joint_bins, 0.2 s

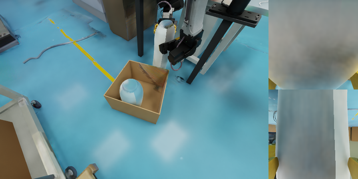R joints 161 153 48 1 64 -76, -152 -71 407, 40 81 -43, -90 43 -3, 89. L joints -79 161 33 72 60 50, -87 1 407, -79 -45 -42, -50 86 2, 89. Camera -707 -315 870, 34 37 -87, 65 -76 -7

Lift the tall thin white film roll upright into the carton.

140 133 137 138 100 118 236 134 148 125 129 121 133 236
